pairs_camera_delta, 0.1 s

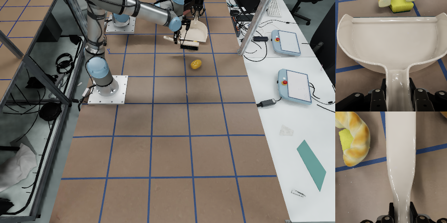R 66 -537 1304, 1 48 88, -19 86 -47, 22. L 247 -803 1484, -11 90 42, -98 -16 9, 30. Camera 1007, -1 -48 -88

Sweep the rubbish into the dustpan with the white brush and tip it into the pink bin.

R: position x=-1 y=+7 z=+19 rotation rx=+0.0 ry=+0.0 rz=+0.1 grip=-22 | L: position x=-2 y=+10 z=+3 rotation rx=+1.0 ry=+0.1 rz=+0.0 grip=-30
